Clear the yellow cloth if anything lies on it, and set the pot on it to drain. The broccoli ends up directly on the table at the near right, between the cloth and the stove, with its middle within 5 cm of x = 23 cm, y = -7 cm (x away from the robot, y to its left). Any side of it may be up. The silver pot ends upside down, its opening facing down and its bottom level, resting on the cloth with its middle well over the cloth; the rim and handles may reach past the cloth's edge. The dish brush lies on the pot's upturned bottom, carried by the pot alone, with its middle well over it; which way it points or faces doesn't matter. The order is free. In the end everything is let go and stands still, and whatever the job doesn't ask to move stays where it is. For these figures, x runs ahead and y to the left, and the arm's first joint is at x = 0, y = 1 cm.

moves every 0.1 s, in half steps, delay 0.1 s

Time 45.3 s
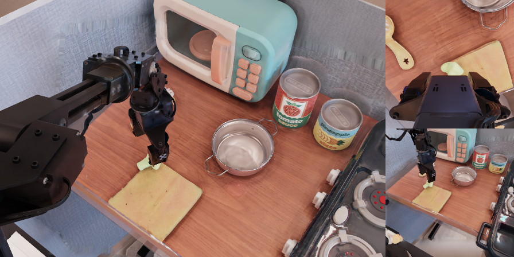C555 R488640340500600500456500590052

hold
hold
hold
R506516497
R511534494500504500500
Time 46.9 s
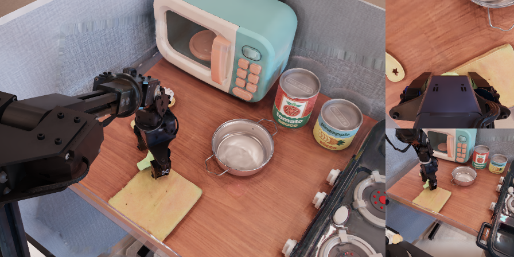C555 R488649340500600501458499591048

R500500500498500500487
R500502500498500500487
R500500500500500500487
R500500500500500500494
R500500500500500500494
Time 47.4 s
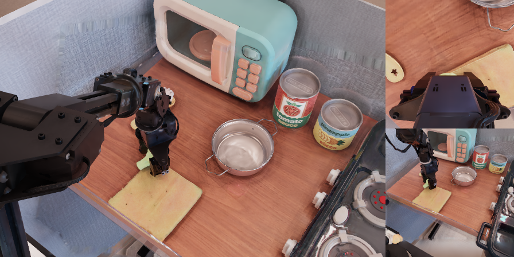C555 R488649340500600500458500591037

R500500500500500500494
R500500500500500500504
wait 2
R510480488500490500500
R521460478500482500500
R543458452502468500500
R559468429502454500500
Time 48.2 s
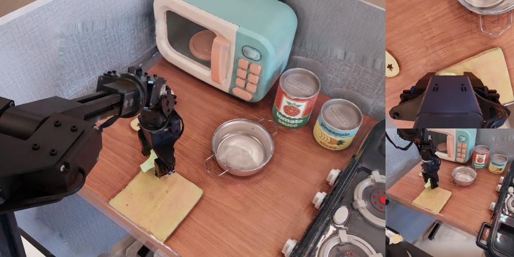C555 R491646337499600499447500585037

R569482415502454500500
R571490417504456499500
R564500424504462499500
R559508429504466497500
R550516437502472498500
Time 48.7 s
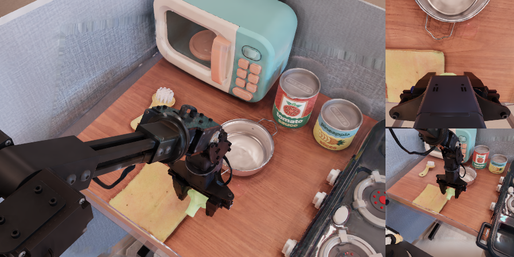C555 R507644318499600500415499553037

R543522442500476500500
R533526456500482500500
R526528465500488500500
R515524479500492500500
R506522487
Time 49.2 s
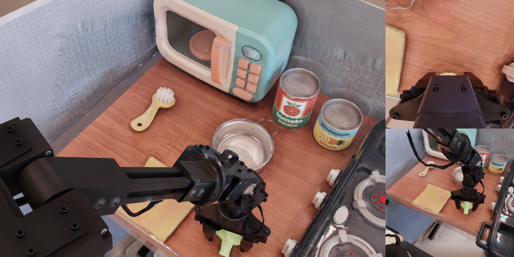C555 R517649307500600500406500535037

R501512494
R499506496
hold
hold
R500500500500500500515
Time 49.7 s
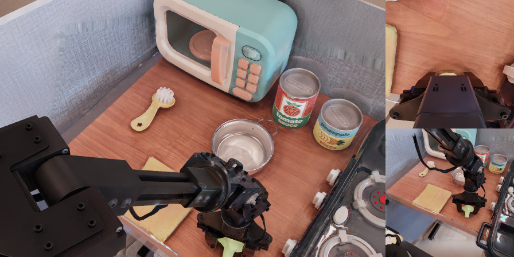C555 R517651306499600500406499534037

R500500498500498500515
R500500500500500500510
hold
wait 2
R503472504502500498500
R507446507505500495500
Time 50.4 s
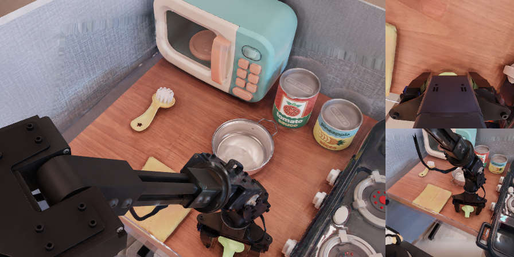C555 R517651306499600500406499534051

R499430529528510485500
R490424548549522475500
R487444567563530467500
R482472574569536464500
R474494573553534469500
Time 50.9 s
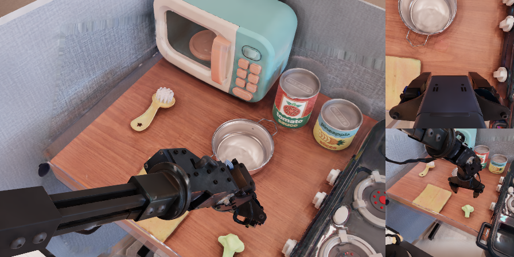C555 R517637316521591535415499553051

R472506572540530471500
R473508569528522475500
R476510561517516479500
R482514548509514484500
R482518540504508489500
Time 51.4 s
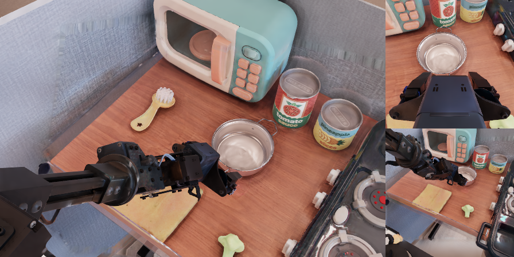C555 R513638331555567550433499575051

R488512524503504495500
R493502515
R495496509
R497496509
R497496509
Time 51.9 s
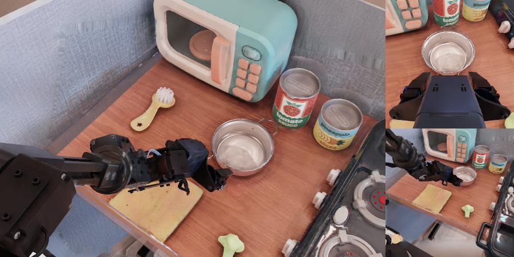C555 R511640334558565548436501577051

R497496507
R499498504
hold
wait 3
R507518503
R515538504498500498500
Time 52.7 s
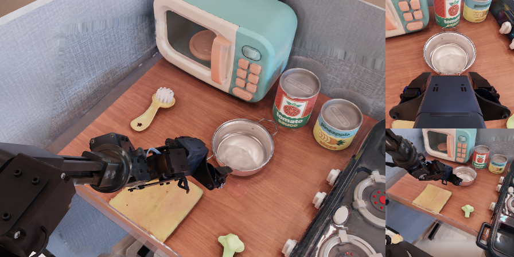C555 R511640335558565549436499577051

R514544500
R508536501
R508518501
R506508497
R505502495
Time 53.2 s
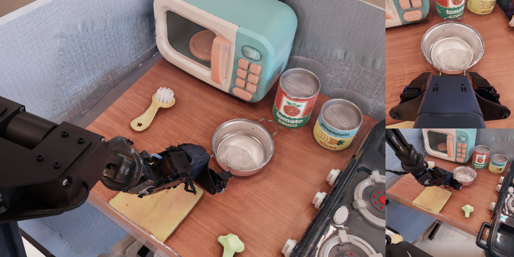C555 R512648336558565549435501576051

R505500495
R506500497
R506502497
hold
hold
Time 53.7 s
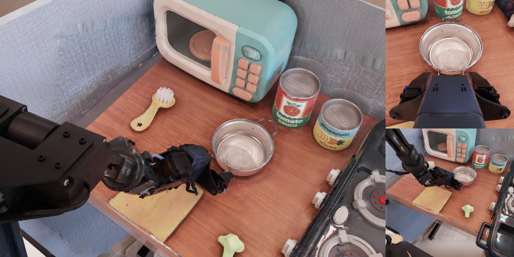C555 R513648336558565549435501576051

hold
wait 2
R498500500500500500460
R498500500500500500460
R500498500502500500463
R500500500500500500465
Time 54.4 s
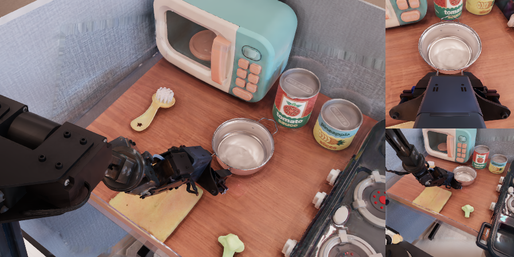C555 R513648336558565549435501576036

R500500500500500500465
R500500498502500500465
hold
hold
hold
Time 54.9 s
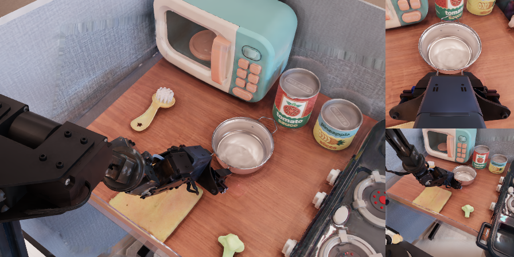C555 R513648336558565549435500576036

hold
hold
R495476495505502507490
R490456490509504515490
R488434492522512535490
R486426492533518551490
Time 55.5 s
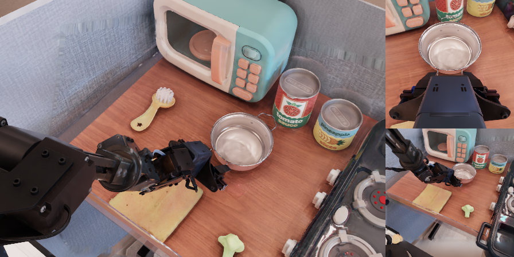C555 R511643336553568551437491577036

R488426492536522559490
R488438488531520564490
R492444489526520567490
R494446489522520567490
R492458487516516570490
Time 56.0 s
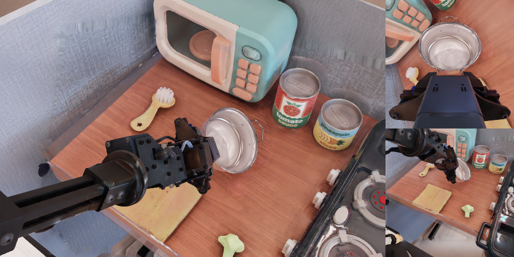C555 R506630332517578560472445579036

R490466488512514573490
R492468489509512574490
R492470489505508574490
R492474489499504575490
R490476491497500576490
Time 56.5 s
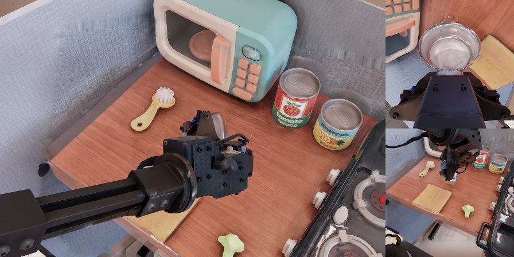C555 R501622329472571565521439576036

R490478491495494576490
R488482492492488574490
R489488494490484573490
R489490494488480573490
R485498496487476567490
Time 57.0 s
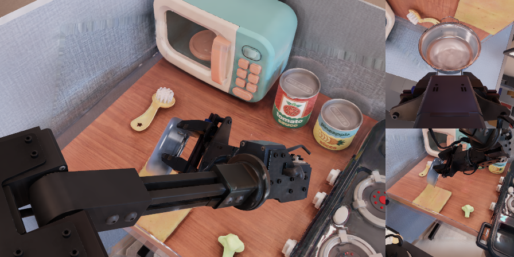C555 R497617326427542554545471584036

R480506499486472559490
R478524502490476548490
R477538506496482535490
R478542504495490521490
R480540501496494511490
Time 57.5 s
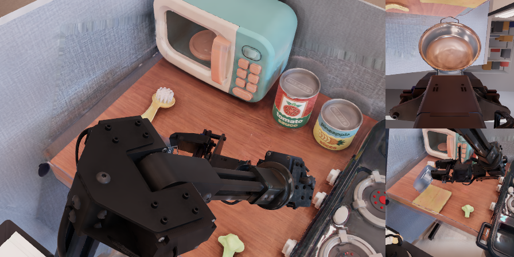C555 R494622325408513537537499593036

R486522500499496504490
R492504499
R494500501
R494500501
R494498501
R494498501
hold
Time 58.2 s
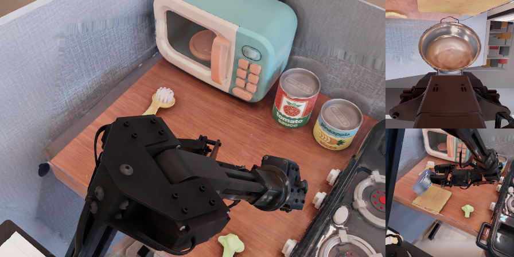C555 R493626326408512536536499593036

hold
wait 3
R515512493500502498507
R530524487499504496500
R538536483496502489500
R540542485493504481500
